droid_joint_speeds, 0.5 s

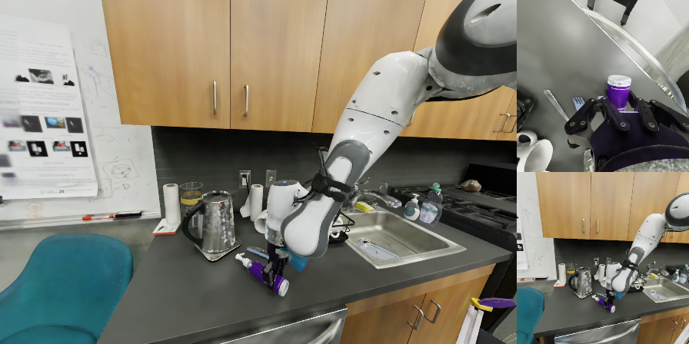R joints 3 21 11 -140 -13 162 6, 458 141 29, 0 1 -100, -34 94 0, 47. Camera 135 445 509, 80 -54 -25, -55 -83 4

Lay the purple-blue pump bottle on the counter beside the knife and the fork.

[0.02, 0.00, -0.01, 0.00, -0.02, 0.00, 0.03, 0.15]
